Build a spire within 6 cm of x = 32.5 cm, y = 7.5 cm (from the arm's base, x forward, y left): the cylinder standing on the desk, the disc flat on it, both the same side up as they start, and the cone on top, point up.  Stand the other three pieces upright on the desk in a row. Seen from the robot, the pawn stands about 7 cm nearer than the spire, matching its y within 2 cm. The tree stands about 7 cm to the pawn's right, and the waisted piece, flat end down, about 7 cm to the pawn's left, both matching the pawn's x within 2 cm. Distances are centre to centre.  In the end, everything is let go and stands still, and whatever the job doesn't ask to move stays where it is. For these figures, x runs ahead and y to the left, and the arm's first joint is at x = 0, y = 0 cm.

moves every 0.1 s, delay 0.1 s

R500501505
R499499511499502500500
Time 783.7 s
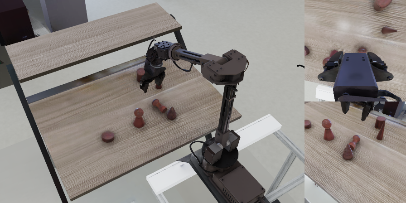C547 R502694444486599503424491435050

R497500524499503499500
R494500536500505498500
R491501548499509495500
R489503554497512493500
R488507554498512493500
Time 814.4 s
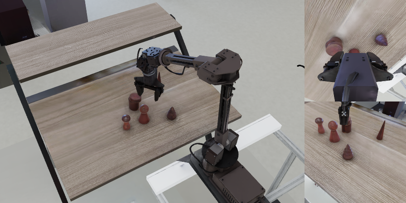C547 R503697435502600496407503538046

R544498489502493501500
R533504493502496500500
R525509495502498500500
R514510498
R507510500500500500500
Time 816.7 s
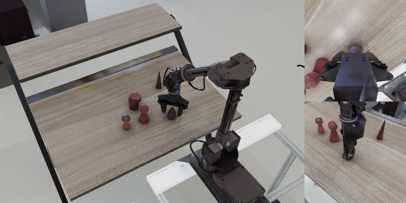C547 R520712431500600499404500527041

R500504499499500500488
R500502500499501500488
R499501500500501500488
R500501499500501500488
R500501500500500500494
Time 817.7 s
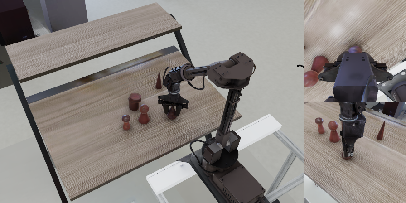C547 R519710431501600496402502522026

R478491512502479499500
R486501508502487500500
R493507505502495501500
R497505501
R498501501
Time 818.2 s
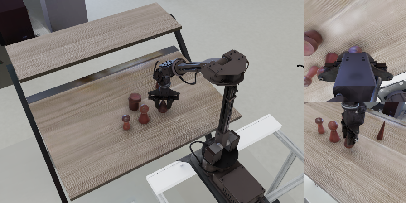C547 R512709435500600498400500502026

hold
R498499501
R498499501
R498499500
R498499500
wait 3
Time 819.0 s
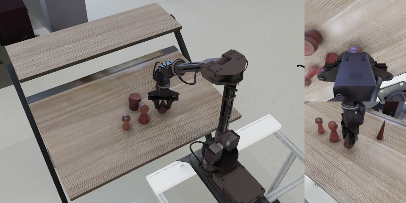C547 R512709435500600498400500501026

R500504500
R500507500
R501510500
R501510500
R501509499
R502506498
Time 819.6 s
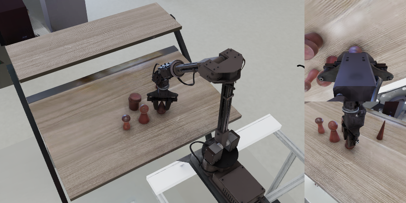C547 R511711436500600499400500501026

R502504498499500499519
R502502498499500499519
R501501498500500499512
R501501499
R501501499
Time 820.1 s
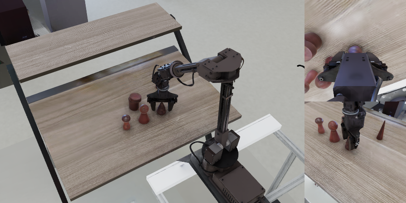C547 R511712436500600499400500500044

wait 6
R500493500
R499486500
R499475507500501501500
R499468513
R497463530502501502500
R498465540
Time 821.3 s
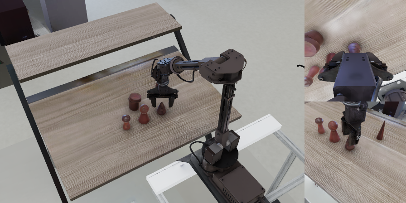C547 R512706437503600496400503499044

R498469549502502502494
R499476551500502501494
R499482548500502501491
R500488543500502500494
R500497532
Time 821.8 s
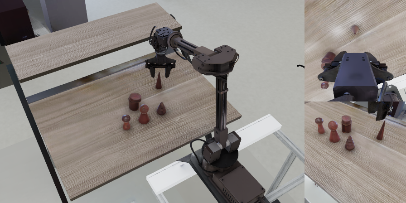C547 R510693459501600498400501500035

R500504525
R501508514
R501509508501501501500
R501504505
R501500503
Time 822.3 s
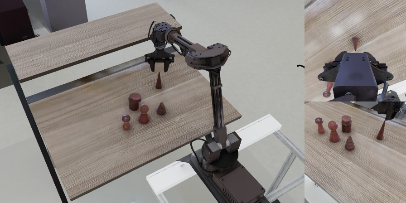C547 R510695467501600497400501501033

R501499502
R501498502
R501499502
R501498502
R501499502
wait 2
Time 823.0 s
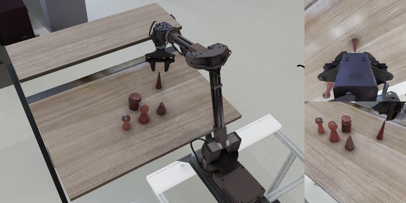C547 R510695467501600497400501502033

hold
R498503499500499500500
R496508498
R496516498
R497523497499499501500
R499523496
R499519496
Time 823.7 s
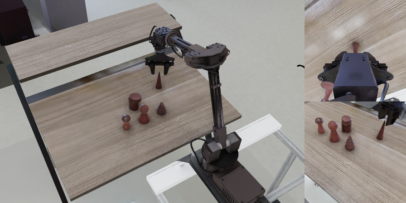C547 R510701468500600499400500501033

R499513497499500500494
R499510498499500500494
R499505498499500500488
R498502497499500500488
R499501497499500500488
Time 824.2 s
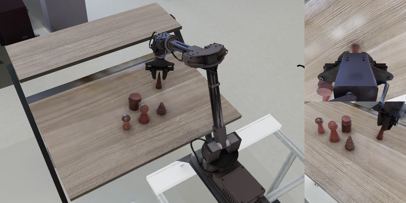C547 R510706468500600499400500501021

R499502497499500500490
R499502497499500500492
R499501497499500500494
R499501498499500500495
R499501498499500500495
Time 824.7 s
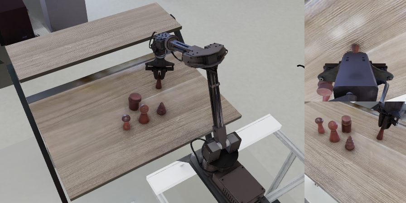C547 R510706468500600499400500501010

R499501498500500500504
hold
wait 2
R500492499
R499483499
R495474496501497501500
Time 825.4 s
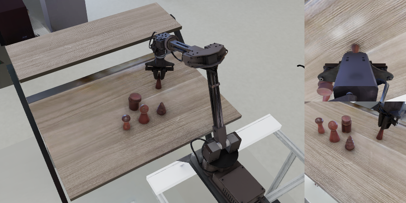C547 R510706467500600498400500501010

R492466493502495501500
R484461483503487501500
R477461474503480500500
R470464467503475500500
R466468464503473502500
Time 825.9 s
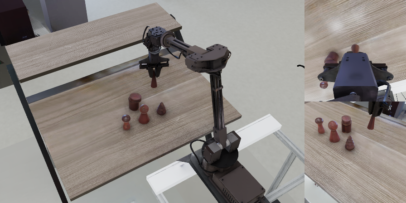C547 R503694458502600495402501482010

R469475466503477502500
R473480468502482501500
R478491477502489501500
R481498485503494502500
R491504494503498501500
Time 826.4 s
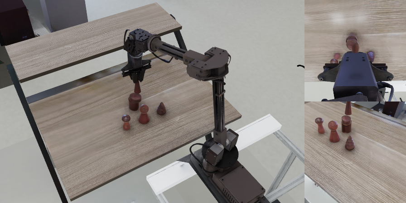C547 R490687443502600496412500452010

R496507500
R500503503
R501500503
R501497503
R500496504
